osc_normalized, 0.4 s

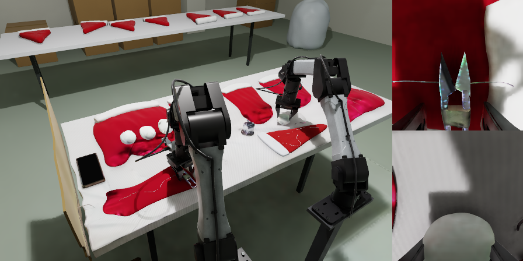R 440 -436 30, 4 -1 -100, -76 -65 -3, 47. L 345 128 27, -2 1 -100, 10 -100 -1, 48. Camera -230 419 659, 71 -41 -57, -50 -86 0

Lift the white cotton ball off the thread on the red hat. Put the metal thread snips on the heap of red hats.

[0.000, 0.001, 0.004, 0.000, 0.000, 0.000, 0.04, 0.002, -0.002, 0.000, -0.002, -0.004, 0.001, 0.01]
